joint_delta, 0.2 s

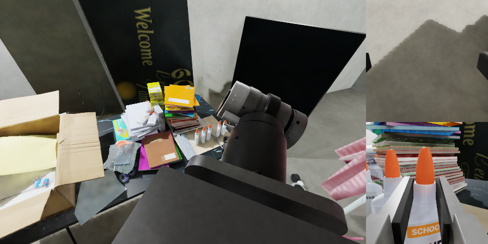R joints 107 -63 67 -58 32 135 -126, 177 -836 84, 99 -4 17, -4 -100 0, 15. L joints -96 -99 81 -44 27 0 -15, 648 409 -288, 75 -1 -66, 0 -100 2, 82. Torso joints 547. Base. Head -66 41. Camera 97 -70 742, 31 -68 -66, -91 -42 0

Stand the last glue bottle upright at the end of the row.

R500500500500500500500485 B500500500 E500500
